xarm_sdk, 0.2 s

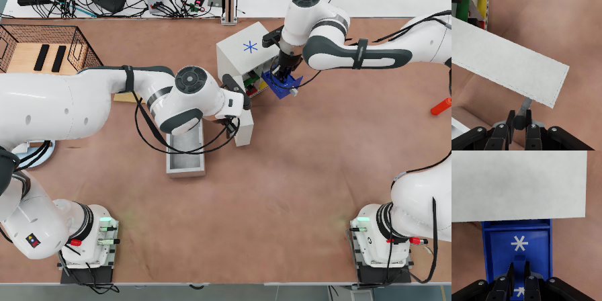R 528 -193 165, 0 -2 -100, 54 -84 2, 15. L 319 21 207, 16 -25 -96, -82 -57 1, 18. Camera -90 27 1044, 34 0 -94, 0 -100 0
right.set_servo_cartesian([527.6, -193.3, 165.2, 178.9, 0.5, 32.9])
right.set_gripper_position(142)
left.set_servo_cartesian([319.4, 20.8, 206.9, 179.7, -17.1, -55.1])
left.set_gripper_position(167)

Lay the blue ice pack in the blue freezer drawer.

right.set_servo_cartesian([528.1, -193.8, 164.8, 179.3, 0.7, 32.9])
right.set_gripper_position(2)
left.set_gripper_position(0)
